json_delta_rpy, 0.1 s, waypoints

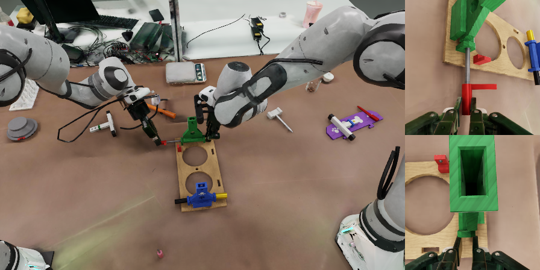R 433 -84 28, -1 26 -96, 100 2 -1, 18. L 431 118 32, -58 -42 -70, -76 -2 65, 15. Camera -202 3 857, 62 -6 -79, -10 -99 0

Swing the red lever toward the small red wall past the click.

{"right": {"position": {"x": -0.8, "y": -0.6, "z": -0.6}, "rotation": {"roll": -0.2, "pitch": -0.3, "yaw": 0.8}}, "left": {"position": {"x": 1.0, "y": -5.1, "z": 0.0}, "rotation": {"roll": 0.2, "pitch": -0.4, "yaw": -0.2}, "grip": 0.00}}
